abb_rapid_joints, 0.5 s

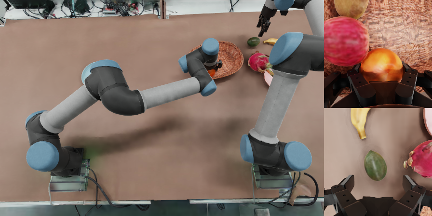R joints -192 -43 57 -92 -91 86, 749 -554 120, -21 3 -98, -97 15 21, 85. L joints -246 -26 41 -118 -88 -77, 508 -246 58, 13 -18 -97, 19 -96 20, 64. Camera -101 4 1053, 36 3 -93, 0 -100 -3
T_ROB_R: MoveAbsJ [-192.2,-42.8,56.7,-91.6,-90.5,86.5], vmax, fine, tool0;
T_ROB_R: g_MoveTo 84.6;
T_ROB_L: MoveAbsJ [-245.8,-25.5,41.2,-118.4,-87.5,-77.0], vmax, fine, tool0;
T_ROB_L: g_MoveTo 64.0;

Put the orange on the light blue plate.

T_ROB_R: g_MoveTo 85.0;
T_ROB_L: MoveAbsJ [-245.8,-26.9,39.9,-115.5,-87.5,-77.1], vmax, fine, tool0;
T_ROB_L: g_MoveTo 24.0;
